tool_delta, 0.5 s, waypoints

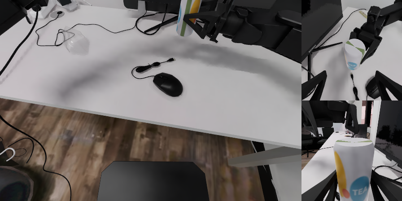R 114 206 404, -94 -4 34, 34 0 94, 53. L 38 141 400, 83 53 16, 19 -1 -98, 85. Base. Camera 388, 1 87 50, 100 -1 0

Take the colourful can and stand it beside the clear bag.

R500500500500500500490 L509501537499499502503 B500500499
